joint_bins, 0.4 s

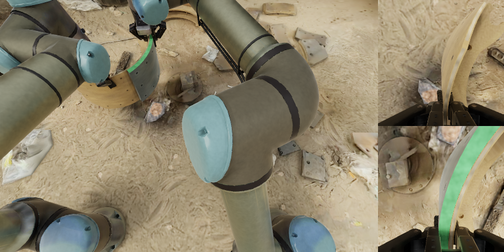R joints 116 -49 51 -101 -94 20, 676 156 221, 16 2 -99, -12 99 0, 18. L joints 76 -94 110 -111 -98 55, 476 281 219, 5 -15 -99, 93 36 -1, 7. Camera 78 3 745, 41 0 -91, 1 -100 0

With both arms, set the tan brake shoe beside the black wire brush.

126 137 113 134 128 126 0 130 137 120 127 128 130 0
